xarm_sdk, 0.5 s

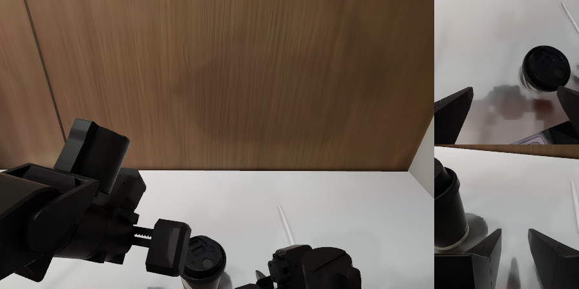R 353 -86 69, 82 31 -48, 33 -94 -5, 26. L 333 121 174, 54 -25 -80, -29 -95 11, 85. Camera 35 30 541, 84 -5 -53, -3 -100 4
right.set_servo_cartesian([353.0, -86.3, 69.3, -174.5, -61.0, 14.6])
right.set_gripper_position(255)
left.set_servo_cartesian([333.4, 120.8, 174.4, 172.5, -35.8, -12.3])
left.set_gripper_position(844)

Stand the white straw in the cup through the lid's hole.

right.set_servo_cartesian([365.7, -113.1, 64.9, -175.5, -55.8, 9.7])
right.set_gripper_position(250)
left.set_servo_cartesian([325.4, 135.6, 176.3, 174.2, -41.5, -18.7])
left.set_gripper_position(849)
